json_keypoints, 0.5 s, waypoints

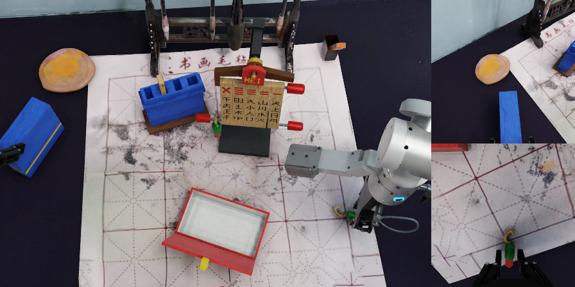R 376 -197 24, 0 0 -100, 93 -38 -1, 22. L 506 366 109, 56 -31 -77, -49 -87 -1, 51. Camera 164 52 808, 41 -3 -91, -6 -100 0
{"right": {"points": [376.9, -197.4, 143.7, 356.8, -189.2, 23.8, 395.8, -205.0, 23.6]}, "left": {"points": [438.4, 403.4, 200.7, 488.2, 335.4, 108.2, 523.1, 397.3, 108.8]}}

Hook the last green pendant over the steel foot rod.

{"right": {"points": [377.4, -197.7, 130.1, 357.3, -189.6, 10.2, 396.2, -205.4, 10.0]}, "left": {"points": [438.2, 403.6, 200.3, 487.9, 335.3, 107.9, 523.1, 397.6, 108.5]}}
